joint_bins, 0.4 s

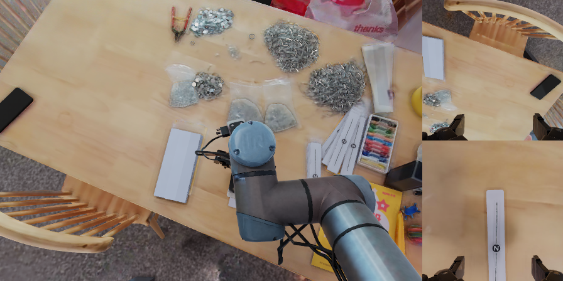R joints 98 -82 125 -137 -92 23, 441 -116 62, 8 -2 -100, 24 97 0, 86. L joints 72 -126 111 -102 -82 -16, 372 361 416, 47 -2 -88, -1 100 -2, 87. Camera 276 -65 814, 30 5 -95, 5 -100 -3

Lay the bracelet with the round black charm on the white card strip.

128 126 127 131 128 128 255 128 128 128 128 128 128 254
